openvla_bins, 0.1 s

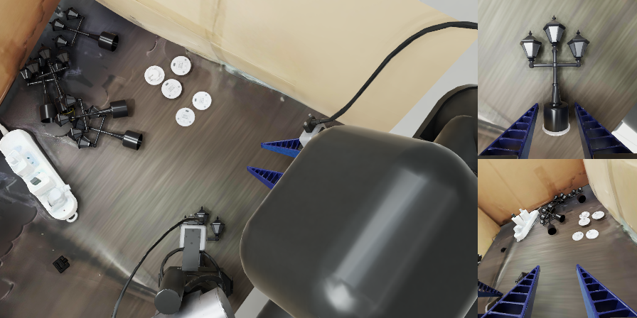R 34 -3 1013, -88 -25 41, 45 -72 53, 53. L -71 204 1083, 0 -14 99, 100 3 0, 53. Camera 1121, 0 -17 -98

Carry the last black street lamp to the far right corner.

128 128 128 128 128 128 133 128 129 128 128 127 129 31
